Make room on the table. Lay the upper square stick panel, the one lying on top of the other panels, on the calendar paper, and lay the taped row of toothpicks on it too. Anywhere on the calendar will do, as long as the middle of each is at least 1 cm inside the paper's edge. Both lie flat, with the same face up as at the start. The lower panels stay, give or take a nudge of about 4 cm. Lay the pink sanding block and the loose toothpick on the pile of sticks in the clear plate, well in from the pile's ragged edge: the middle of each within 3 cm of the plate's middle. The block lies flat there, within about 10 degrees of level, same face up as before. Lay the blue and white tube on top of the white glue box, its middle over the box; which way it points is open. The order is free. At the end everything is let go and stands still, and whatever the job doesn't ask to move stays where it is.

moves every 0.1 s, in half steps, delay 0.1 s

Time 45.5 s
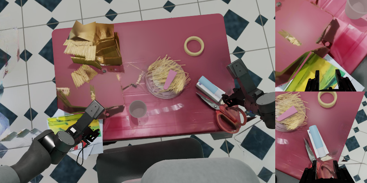C577 R579791312480590538588500548037e625711216 L459814287528590532576500435037e401698224

L491480539498476500500
L488488551500468500500
L487496555498464502528
L487500553496462499528
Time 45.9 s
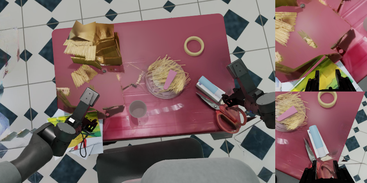C577 R579791312480590538588500548037e625711216 L457812295521591535587500450042e402699225

L487500557498462500517
L485502557498462500500
L487502557498462500500
L485500557498462500500
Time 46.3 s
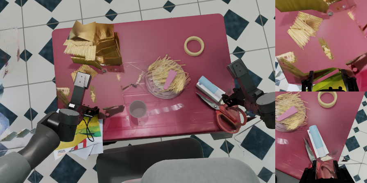C577 R579791312480590538588500548037e625711216 L453812306510592538597499477064e407705228

L487500555496462498500
L485500557496462498500
L484500561498462500500e548536522
L485500559498462500500e549534524
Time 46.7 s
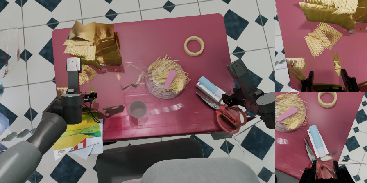C577 R579791312480590538588500548037e625711216 L449812319499593537600498508064e415711233

L496502532498476498500
L494500530500480498500
L490500533500476498500
L492498535500478498500
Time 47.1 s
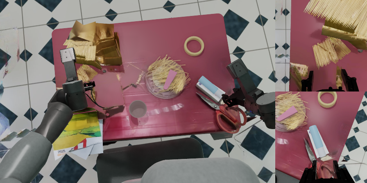C577 R579791312480590538588500548037e625711216 L447812326494593535596497526064e422715237

L495500522498486500500
L496502518498490500500
L496504518500488498500
L494502517500488500500
